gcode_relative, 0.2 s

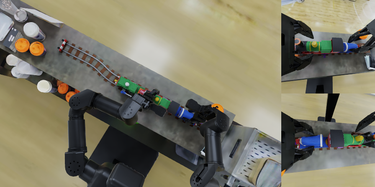R 508 -161 91, -24 25 -94, 97 7 -23, 50. L 489 63 122, 26 -25 -93, -96 -6 -26, 70. Camera 389 102 1438, 6 4 -100, 52 -85 0

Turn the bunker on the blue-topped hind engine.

T1 G91 G1 X0.2 Y0.4 Z0.5 A0.3 B-5.4 C0.0 S39.4
